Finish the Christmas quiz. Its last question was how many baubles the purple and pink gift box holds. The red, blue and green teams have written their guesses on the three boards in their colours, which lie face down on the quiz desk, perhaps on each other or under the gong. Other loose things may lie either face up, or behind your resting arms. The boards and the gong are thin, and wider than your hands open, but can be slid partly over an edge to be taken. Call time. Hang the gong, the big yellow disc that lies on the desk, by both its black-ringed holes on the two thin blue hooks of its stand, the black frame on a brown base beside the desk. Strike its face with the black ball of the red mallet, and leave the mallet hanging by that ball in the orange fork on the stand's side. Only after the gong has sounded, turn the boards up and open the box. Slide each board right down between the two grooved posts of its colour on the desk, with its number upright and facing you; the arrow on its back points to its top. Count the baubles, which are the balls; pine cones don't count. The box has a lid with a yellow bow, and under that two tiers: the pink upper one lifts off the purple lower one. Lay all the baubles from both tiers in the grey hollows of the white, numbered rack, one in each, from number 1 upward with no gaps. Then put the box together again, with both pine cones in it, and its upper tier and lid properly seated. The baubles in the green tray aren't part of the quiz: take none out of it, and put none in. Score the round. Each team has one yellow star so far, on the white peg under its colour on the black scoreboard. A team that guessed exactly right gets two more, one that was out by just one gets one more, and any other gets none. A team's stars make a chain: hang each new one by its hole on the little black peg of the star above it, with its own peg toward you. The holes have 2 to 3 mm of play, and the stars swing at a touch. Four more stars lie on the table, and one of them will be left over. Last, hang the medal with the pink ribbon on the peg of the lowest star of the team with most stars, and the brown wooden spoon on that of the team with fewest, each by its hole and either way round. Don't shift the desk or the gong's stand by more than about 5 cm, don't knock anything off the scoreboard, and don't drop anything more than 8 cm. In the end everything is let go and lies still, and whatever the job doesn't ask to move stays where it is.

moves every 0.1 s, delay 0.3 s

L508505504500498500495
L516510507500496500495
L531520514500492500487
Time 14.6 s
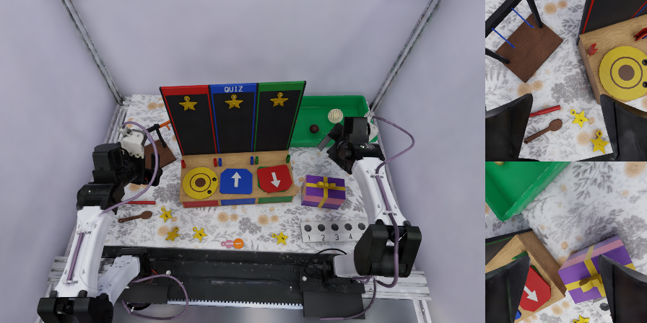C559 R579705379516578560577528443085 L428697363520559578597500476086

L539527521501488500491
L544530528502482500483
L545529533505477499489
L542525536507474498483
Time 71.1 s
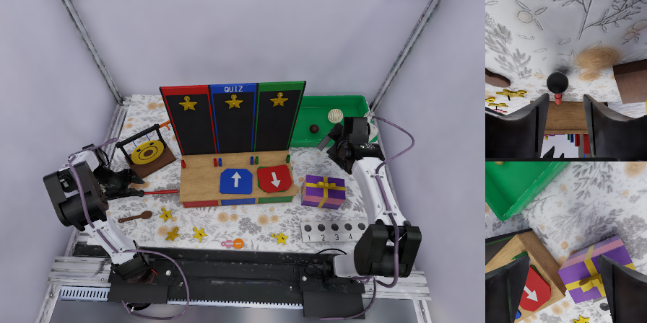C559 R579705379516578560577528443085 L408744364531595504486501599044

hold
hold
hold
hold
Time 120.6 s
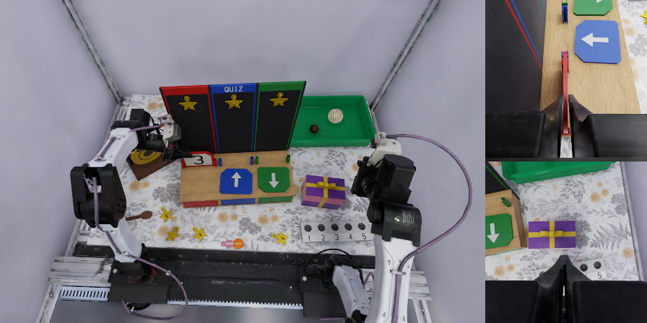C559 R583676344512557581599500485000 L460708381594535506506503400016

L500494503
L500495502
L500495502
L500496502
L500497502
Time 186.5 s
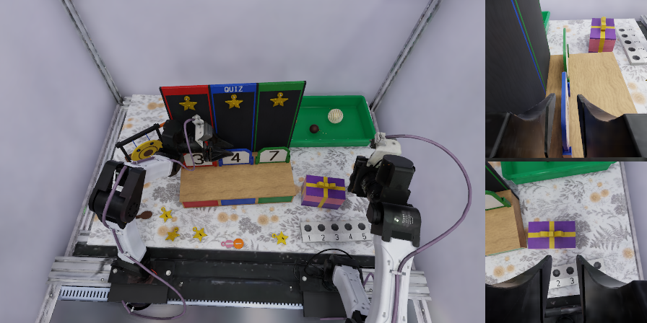C559 R583676344512557581599500485032 L495702384600502506506506400028

hold
hold
hold
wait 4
R500504502498506502500 L500488499
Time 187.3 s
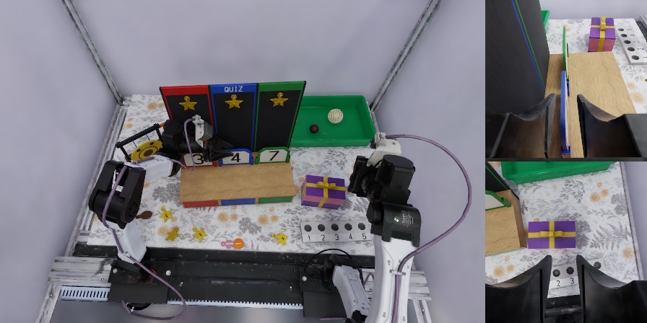C559 R583676344512557581599500485032 L495703384600503506506505400028

R499508504496513504500 L500478499
R499515508493524508500 L500465498
R501521510491534510500 L501453498
R506523511490543511500 L501452496
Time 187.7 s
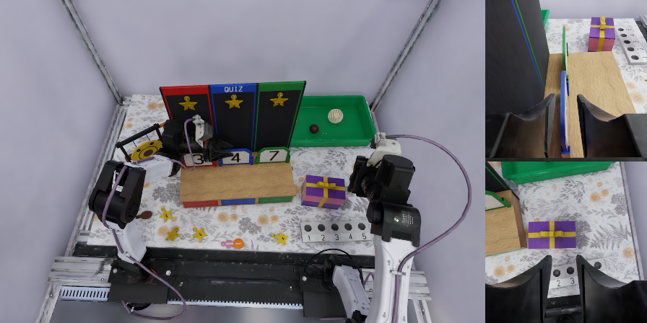C559 R583676344513557581599501484032 L494703384600503506506504400028

R509521510490548511500 L501457494
R511517509492550511500 L500473483
R510518508492551511500 L500485474
R509517505493550510505 L496491468498497501500
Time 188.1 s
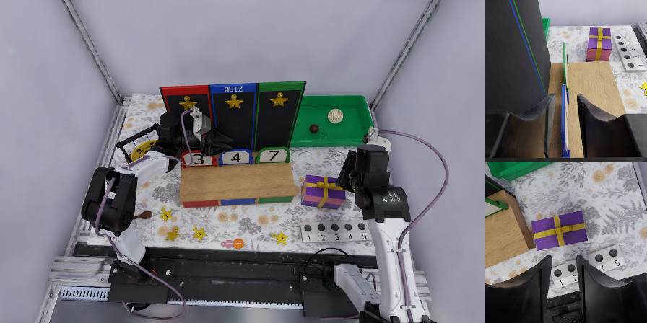C559 R579684349523569569592507462032 L494691383600502506506506400028

R507518505492549510505 L493496465496494502500
R506520504491548509505 L479497474493486504500
R505520503490548509500 L467498482491478505500
R505520501489547509500 L452499487488469507500
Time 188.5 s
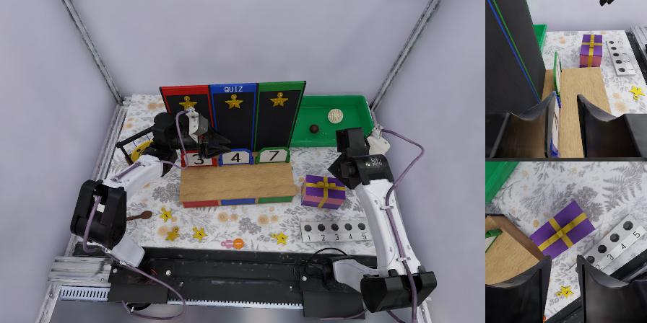C559 R579691354538580547567511426034 L493685375600502506506506400028

R504520500489547509500 L442502489486463509500
R504520497489543508500 L435505491483459510500
R502519495489540508500 L433510490481458511500
R502523491491529506500 L432516490479458511500
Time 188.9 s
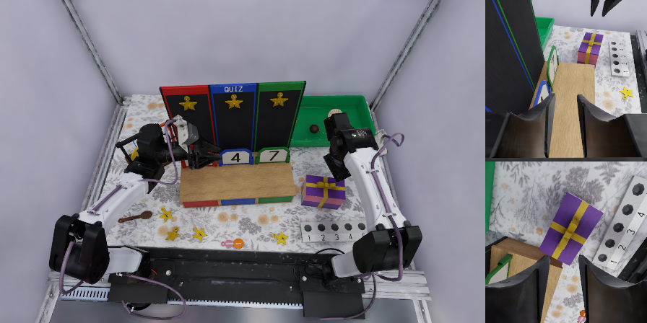C559 R578699359542588521530509405037 L484680366597506524524502403028

R502527489493521504500 L431520489477458511500
R503526487495513502500 L430516489477457510500
R504526488495508501500 L429508487479457510500
R504517493497505500500 L429502485481457509500
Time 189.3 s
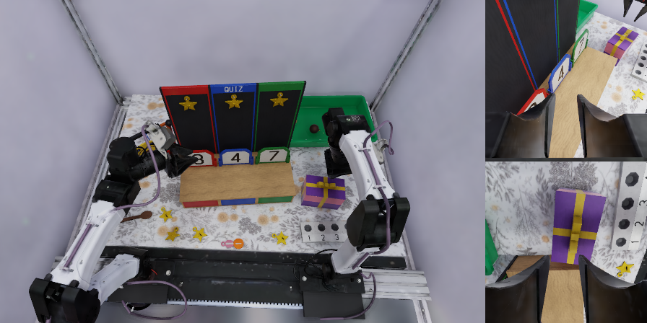C559 R578706362538592502496504400037 L465677362580518557559496419028

R505509495498503500500 L428502483481457509500
R505504495498503499500 L428502482481457509500
R505504492497502499500 L427502481481457509500
R505504491496502499500 L434501482484462508500
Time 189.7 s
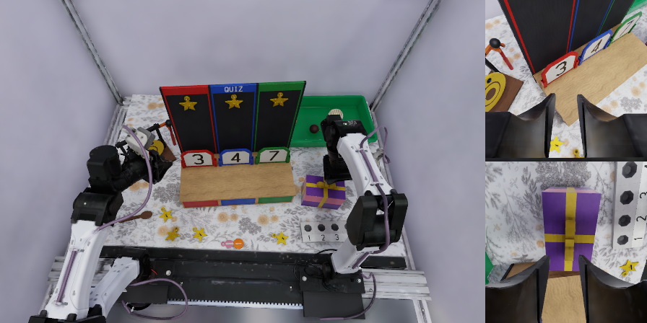C559 R577712361536593498489502401037 L445677359549535579586492450028

R505504490496502499500 L441501484486466507500
R505502491496502499500 L456502488489474506500
R504501492497501499500 L466502493491480505500
R503500493497501499500 L478501497494487503500
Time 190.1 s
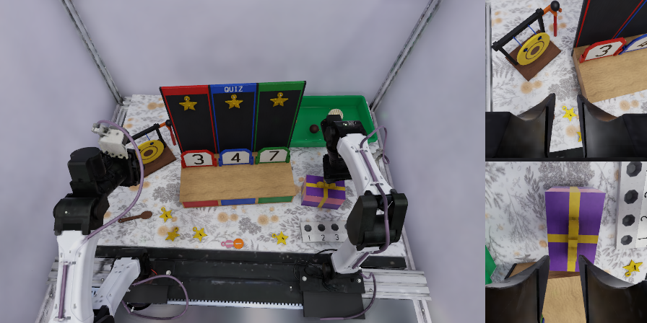C559 R577713361536593498489502401037 L426675353514549586599495487028

R501500494 L485498500498491502500
R501499496 L491496503500494501500
R501499498 L494494505501496501500
L495493506502497501500
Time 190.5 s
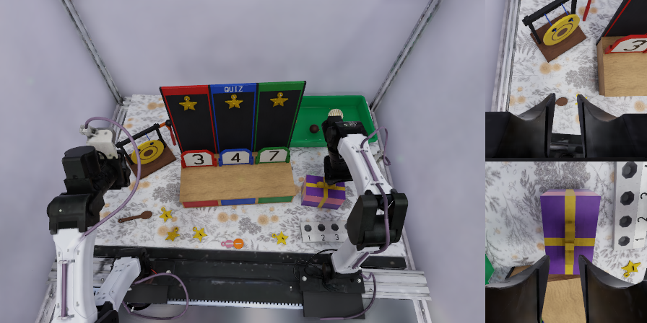C559 R578713360536593496487500401037 L417677350496558581600500505028

L496493506502497501500
L497494506
R501499502 L498495505
R501499502 L498496504
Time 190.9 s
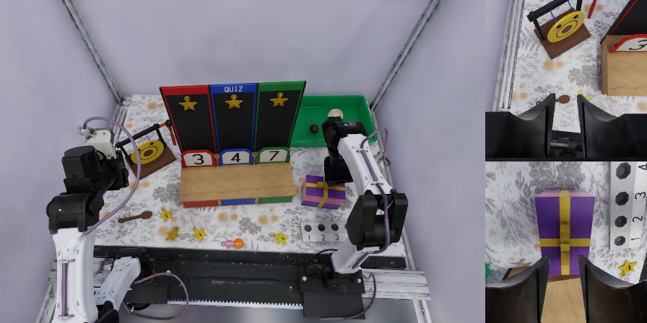C559 R578713359536593494487499401037 L416677349494559581600500507028

L499496504
R501499502 L500496503
R501499502 L501497502
L501498501
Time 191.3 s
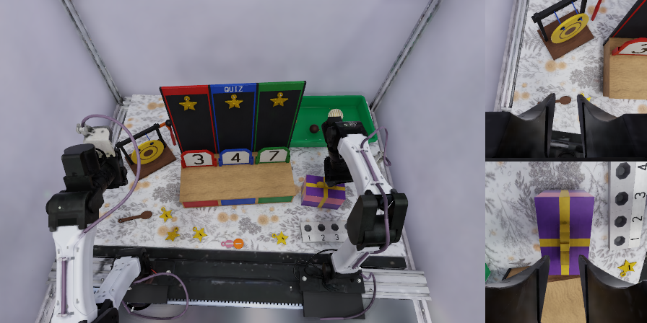C559 R578713359536593494487499401037 L415677350492559580599501510028

hold
hold
hold
R501507500
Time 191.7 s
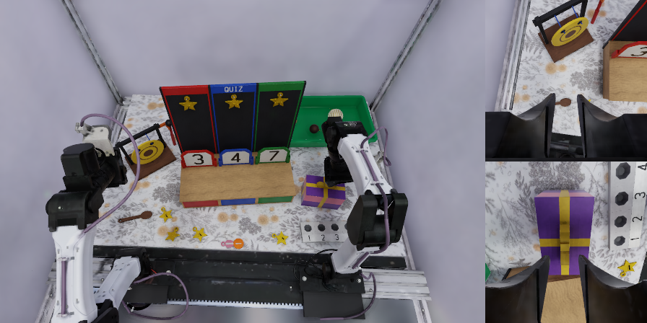C559 R578713359536593494487499401037 L415676351491558581599501510028

R501514499
R501520499
R501525498
R500523501
R500521502
R500514503
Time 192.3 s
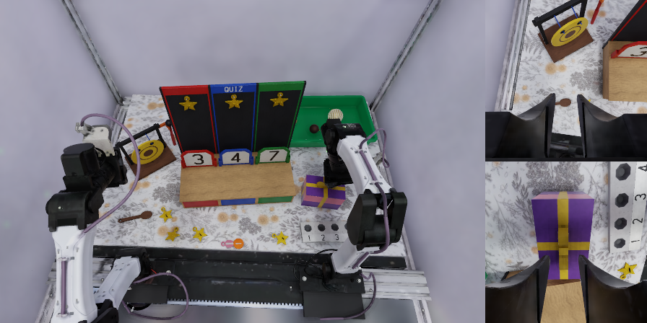C559 R578716358537593493487498401037 L415676351492557581600501510028

R500510502
R500506502
R500505500
R500505499
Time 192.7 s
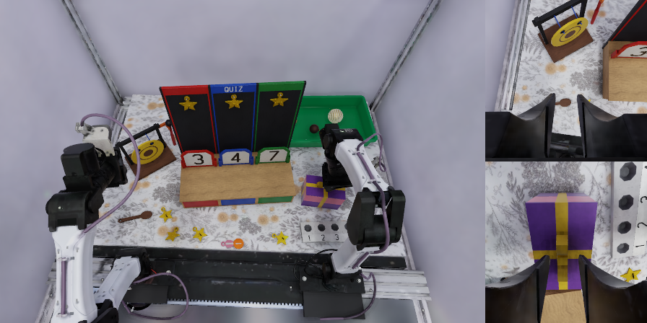C559 R579721358537593493487498401037 L415676351492557581600501510028

R500505498
R500504498
hold
hold
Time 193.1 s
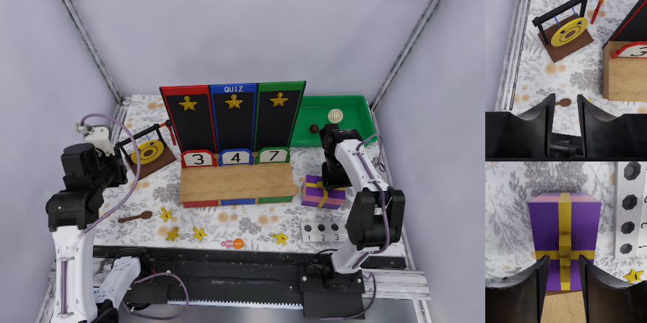C559 R578722359537593494487499401037 L415676351492557581600501510028

R500498501
R500498500
R500498500
R500498500
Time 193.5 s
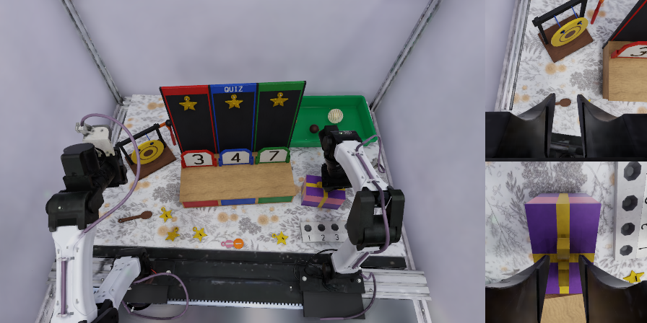C559 R579723358537593494487499401037 L415676351492557581600501510028

hold
hold
hold
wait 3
R500500499500500500462
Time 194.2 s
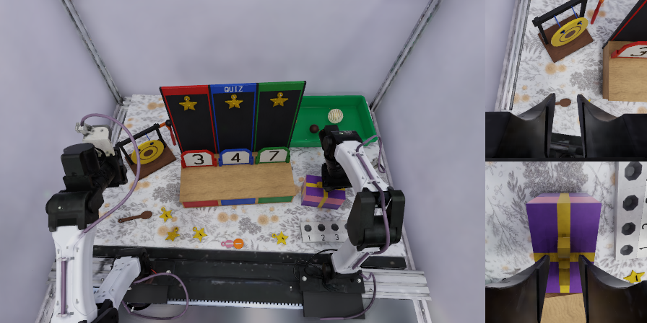C559 R579722358537593494487499401037 L415676351492557581600501510028

R500500499500500500462
R500500500500500500476
R500500499500500500488
R500500499500500500488
R500500499500500500488
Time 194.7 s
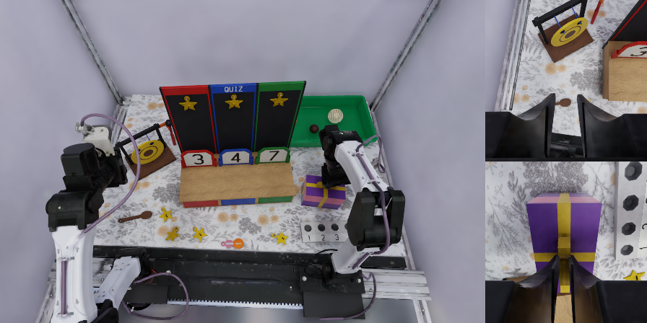C559 R579722358537593495487499401013 L415676351492557581600501510028

R500490500
R500480500
R500469500
R500459501
R505461497501495498490
R510466491500491496490
R519470485501482492490
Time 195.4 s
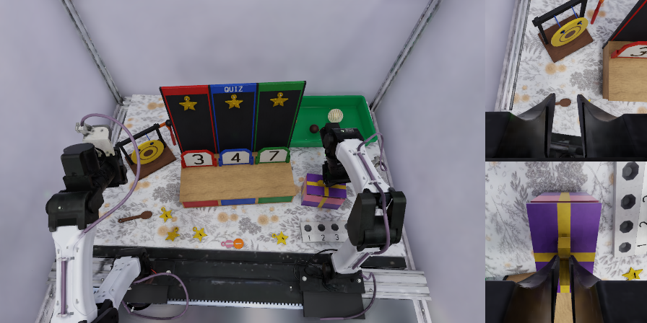C559 R578717359537593496487501401013 L415676351492557581600501510028

R526470484502475489490
R531470484504469486490
R534474485504466485490
R534476490505464484490
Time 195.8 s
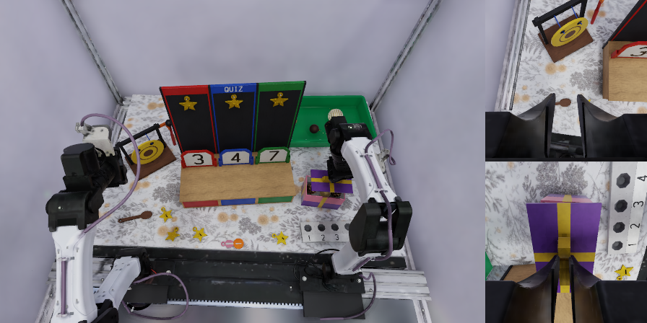C559 R582707356541591503497504400013 L415676351492557581600501510028

R534476496506463483490
R533475499506462483490
R533473501507461483490
R531473503507465484490
